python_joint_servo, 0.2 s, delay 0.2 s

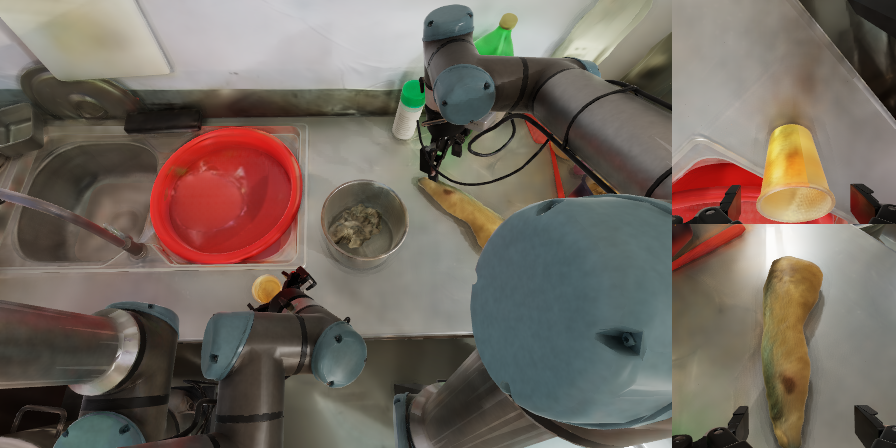R joints 87 -72 100 -104 -105 -47, 516 -270 300, -24 -25 -94, -72 69 0, 84. L joints 1 -99 142 -104 -63 -141, 256 119 244, 44 45 -78, -71 70 1, 87. Camera 108 -2 938, 39 -3 -92, -2 -100 2
right.servo_j([1.518, -1.265, 1.740, -1.809, -1.834, -0.825])
right.gripper.move(0.084)
left.servo_j([0.018, -1.728, 2.478, -1.809, -1.105, -2.463])
left.gripper.move(0.087)

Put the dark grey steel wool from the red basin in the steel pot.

left.servo_j([0.252, -1.951, 2.399, -1.801, -1.196, -2.118])
